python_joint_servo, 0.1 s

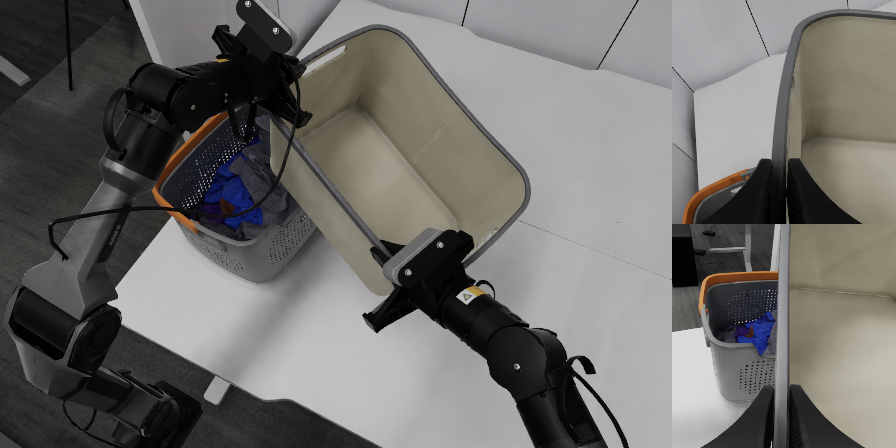R joints 41 85 -79 41 30 -54, 295 49 381, 40 82 -41, 91 -40 9, 6. L joints -1 89 -108 -7 51 26, 456 263 475, 87 -14 -46, -30 -91 -30, 7. Camera 5 -28 942, 46 23 -86, 45 -89 0
right.servo_j([0.720, 1.491, -1.378, 0.718, 0.526, -0.944])
right.gripper.move(0.006)
left.servo_j([-0.020, 1.560, -1.880, -0.130, 0.896, 0.447])
left.gripper.move(0.007)

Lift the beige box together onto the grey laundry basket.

right.servo_j([0.733, 1.612, -1.551, 0.759, 0.612, -0.966])
right.gripper.move(0.000)
left.servo_j([0.070, 1.553, -1.953, -0.118, 0.986, 0.457])
left.gripper.move(0.000)
